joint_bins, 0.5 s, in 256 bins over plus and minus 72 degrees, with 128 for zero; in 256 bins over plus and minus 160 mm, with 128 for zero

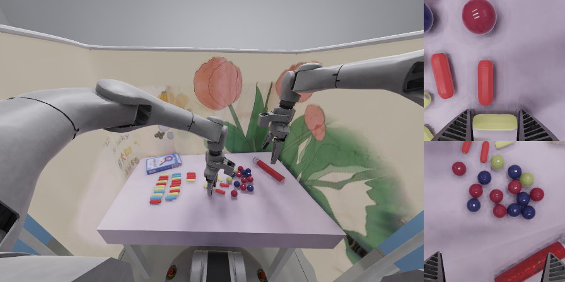R joints 45 -45 -118 -82 29 -31 78, 431 -245 205, 0 8 -100, 100 0 0, 119. L joints -27 15 117 -89 -31 47 -57, 362 34 20, 2 5 -100, -95 33 0, 55. Base. Camera -122 25 579, 88 2 -48, 3 -100 1

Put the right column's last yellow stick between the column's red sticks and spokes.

128 128 128 128 128 128 128 253 126 128 128 127 127 128 127 127 128 128 128
